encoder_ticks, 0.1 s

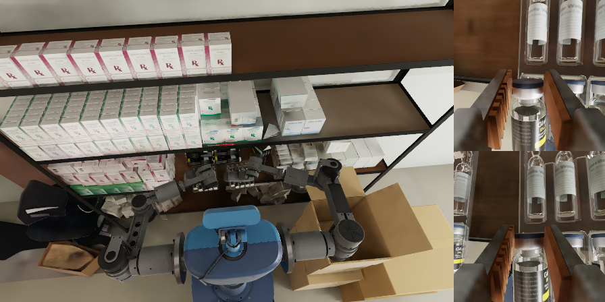R joints -9 85 -71 64 62 72, 452 -44 72, 41 26 -87, 4 -96 -27, 19. L joints 8 96 -64 -62 96 -69, 456 163 72, 29 26 -92, 4 -97 -26, 19. Camera -175 25 1278, 56 -4 -83, -9 -100 -1
1941,3015,1242,2772,2758,2872,19,2134,3145,1324,1345,3141,1259,19

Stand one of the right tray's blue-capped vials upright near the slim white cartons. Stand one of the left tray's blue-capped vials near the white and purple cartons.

1944,3014,1237,2766,2757,2875,15,2132,3138,1311,1347,3141,1253,15
